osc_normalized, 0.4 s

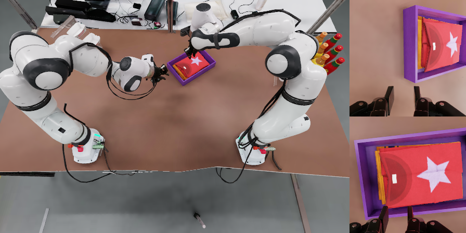R 538 -139 198, 7 6 -100, 52 -85 -1, 31. L 391 35 172, 37 -50 -79, 46 -64 62, 28. Camera -245 -20 1088, 36 -1 -93, 1 -100 1

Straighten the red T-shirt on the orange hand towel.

[0.000, 0.009, -0.002, 0.006, -0.002, 0.003, 0.30, 0.000, 0.000, 0.000, 0.000, 0.000, 0.000, 0.35]
